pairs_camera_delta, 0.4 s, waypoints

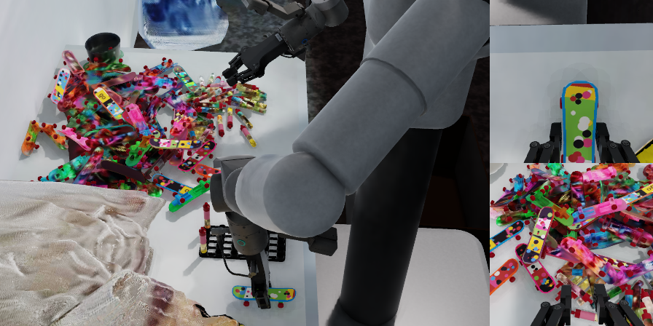R -32 -183 1466, -82 56 13, -32 -64 70, 21. L 37 231 1211, 17 73 66, -5 67 -74, 32. Camera 1010, 0 -74 -68

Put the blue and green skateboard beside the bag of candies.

R: position x=+0 y=+0 z=+0 rotation rx=+0.1 ry=+0.0 rz=+0.0 grip=+1 | L: position x=-1 y=+2 z=+3 rotation rx=+0.1 ry=+0.0 rz=+0.0 grip=-32
